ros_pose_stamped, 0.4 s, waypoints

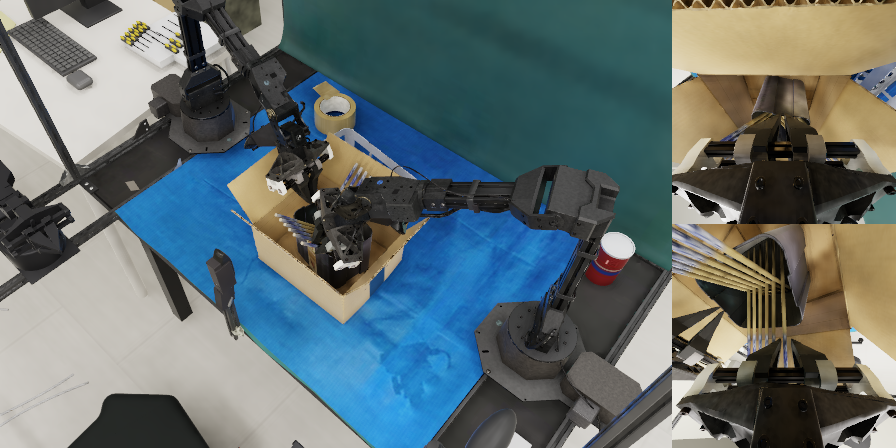R -152 -60 160, -19 40 -90, -48 -83 -27, 12. L -65 50 143, -4 -33 -94, 100 2 -5, 0. Camera -617 -523 1074, 46 41 -79, 67 -74 0
right_pose: {position: {x: -0.1522, y: -0.0596, z: 0.1602}, orientation: {x: -0.947, y: 0.227, z: 0.143, w: 0.179}}
right_gripper: {position: 0.0121}
left_pose: {position: {x: -0.0652, y: 0.0498, z: 0.1430}, orientation: {x: 0.688, y: 0.706, z: -0.134, w: 0.100}}
left_gripper: {position: 0.0000}

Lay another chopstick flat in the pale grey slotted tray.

right_pose: {position: {x: -0.1522, y: -0.0596, z: 0.1602}, orientation: {x: -0.946, y: 0.228, z: 0.143, w: 0.179}}
right_gripper: {position: 0.0000}
left_pose: {position: {x: -0.0638, y: 0.0511, z: 0.1390}, orientation: {x: 0.685, y: 0.711, z: -0.127, w: 0.092}}
